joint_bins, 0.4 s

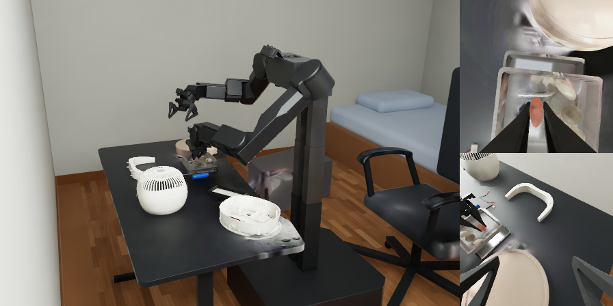R joints 8 56 -17 -89 -62 50 46, 374 -428 174, 61 50 -61, 63 -77 1, 99. L joints 48 3 -80 75 47 -8 -63, 356 -202 46, 5 -44 -89, -99 -13 1, 17. Camera 908 1746 802, -32 -88 -34, -94 35 0

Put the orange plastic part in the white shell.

128 128 128 128 128 128 128 252 133 128 133 138 133 132 116 25
